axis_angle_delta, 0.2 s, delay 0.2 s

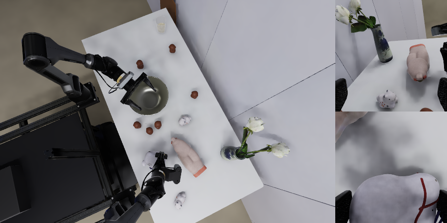R 231 -190 58, 18 31 -94, -52 -78 -35, 88. L 292 81 237, 45 -88 -17, -88 -40 -27, 95. Camera 279 -163 953, 10 21 -97, 91 -41 0

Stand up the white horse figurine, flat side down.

right position: 0.3 0.2 0.7; rotation: 0.90 -0.41 -0.14 1.2; gripper: 4.8
left position: 0.0 0.0 0.0; rotation: 0.88 -0.46 0.12 0.1; gripper: 9.6
